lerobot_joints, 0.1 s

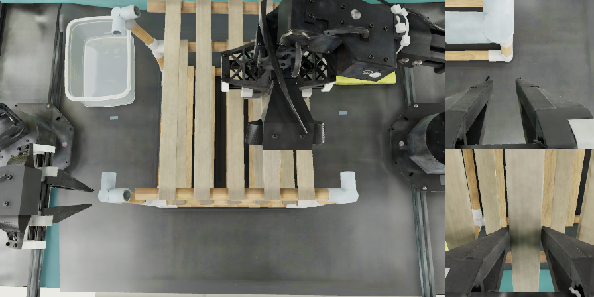R joints -4 10 -22 0 101 -95, 33 -61 290, 1 2 -100, -1 100 2, 23. L joints -55 -37 43 36 64 -65, -132 240 241, 0 -65 -76, -100 0 -1, 18. Camera -163 -1 811, 20 2 -98, 1 -100 -2
{"right_j1.pos": -4.4, "right_j2.pos": 10.0, "right_j3.pos": -22.2, "right_j4.pos": -0.3, "right_j5.pos": 100.7, "right_j6.pos": -94.9, "right_grip.pos": 30, "left_j1.pos": -54.8, "left_j2.pos": -37.0, "left_j3.pos": 42.8, "left_j4.pos": 36.2, "left_j5.pos": 63.9, "left_j6.pos": -64.6, "left_grip.pos": 23}

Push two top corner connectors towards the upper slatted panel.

{"right_j1.pos": -4.2, "right_j2.pos": 10.8, "right_j3.pos": -22.9, "right_j4.pos": -0.3, "right_j5.pos": 101.0, "right_j6.pos": -94.7, "right_grip.pos": 0, "left_j1.pos": -54.8, "left_j2.pos": -37.0, "left_j3.pos": 42.8, "left_j4.pos": 36.2, "left_j5.pos": 63.9, "left_j6.pos": -64.6, "left_grip.pos": 22}
